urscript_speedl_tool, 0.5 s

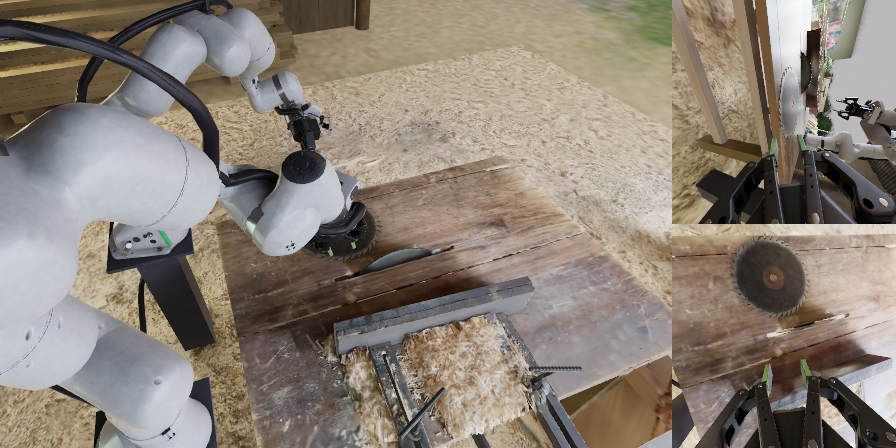R 11 702 602, 18 93 32, 95 -25 20, 51. L -78 836 1087, 30 38 -87, 18 -92 -34, 36. Camera 899, 0 72 69, 100 0 0

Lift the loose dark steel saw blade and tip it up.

speedl(in_tool([0.066, -0.001, 0.111, 0.16, 0.01, -0.70]), a=5) # right
rq_move(109) # right
speedl(in_tool([0.013, -0.078, 0.065, -0.69, 0.01, 0.09]), a=5) # left
rq_move(151) # left
